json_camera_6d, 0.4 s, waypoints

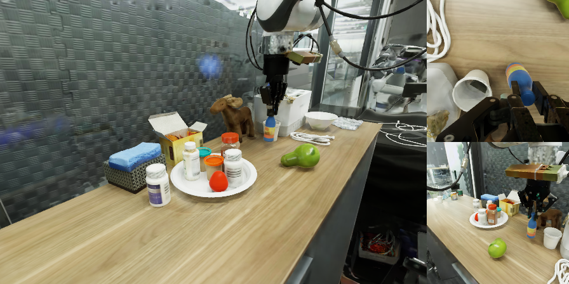R 187 -95 694, 3 93 36, -66 29 -69, 17. Camera 298, -3 -93 -37
{"arm": {"position": [0.187, -0.095, 0.694], "rotation": [0.747, 0.216, -0.628, -0.664, 0.288, -0.690], "gripper": 0.017}}

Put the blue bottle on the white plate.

{"arm": {"position": [0.075, -0.125, 0.620], "rotation": [0.738, 0.225, -0.636, -0.674, 0.287, -0.681], "gripper": 0.000}}
